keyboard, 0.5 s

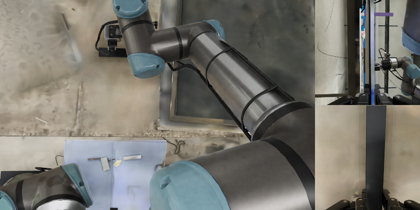R 47 825 306, 15 99 0, -1 0 100, 29. L -33 840 -192, 5 -5 100, 0 -100 -5, 10. Camera 863, 11 98 16, 99 -12 0

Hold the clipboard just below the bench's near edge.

R> f7 s1 x28 L> a3 f3 w83 q1 x10
